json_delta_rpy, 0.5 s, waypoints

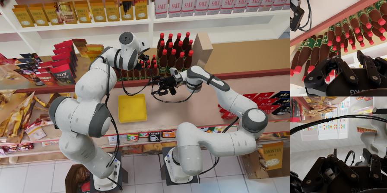R 403 -85 269, -27 96 1, -96 -27 0, 69. L 596 -44 336, 37 -20 -90, 47 88 0, 45. Camera -161 -16 1234, 47 -3 -88, -8 -100 -1

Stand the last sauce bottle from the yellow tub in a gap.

{"right": {"position": {"x": 0.1, "y": 0.0, "z": 0.0}}, "left": {"position": {"x": -21.7, "y": 24.6, "z": 44.9}, "rotation": {"roll": 0.7, "pitch": 0.2, "yaw": 8.6}, "grip": 0.51}}
